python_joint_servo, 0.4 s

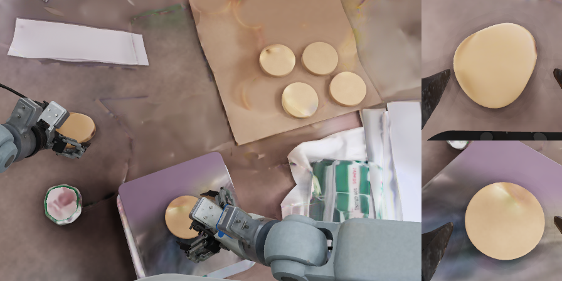R joints -21 52 -74 106 49 -23 17, 260 83 140, 22 60 -77, 93 -36 -1, 101. L joints 33 -34 47 -65 -59 11 11, 447 377 21, 41 -23 -88, -48 -88 1, 101. Camera 99 24 1192, 29 3 -96, 10 -99 0
right.servo_j([-0.367, 0.913, -1.295, 1.853, 0.858, -0.402, 0.300])
right.gripper.move(0.101)
left.servo_j([0.581, -0.585, 0.828, -1.127, -1.035, 0.194, 0.197])
left.gripper.move(0.101)

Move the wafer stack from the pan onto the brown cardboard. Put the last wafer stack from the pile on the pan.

right.servo_j([-0.356, 0.944, -1.317, 1.815, 0.869, -0.385, 0.306])
left.servo_j([0.575, -0.619, 0.832, -1.079, -1.024, 0.183, 0.206])
